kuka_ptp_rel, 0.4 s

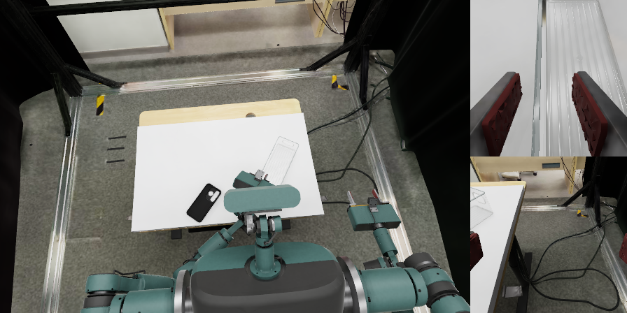R joints 101 -92 77 125 -30 -26 -156, 315 -420 171, 92 0 -39, -1 -100 -3, 86. L joints -130 -121 145 -77 45 54 -28, 459 -68 72, 65 -39 -65, -52 -86 -1, 30. Camera 32 56 1288, 39 -1 -92, -8 -100 -2

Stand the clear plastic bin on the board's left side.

L: PTP_REL {A1 0.04, A2 0.13, A3 -0.29, A4 0.57, A5 0.15, A6 -0.65, A7 -0.33}
L: GRIP(0.0)
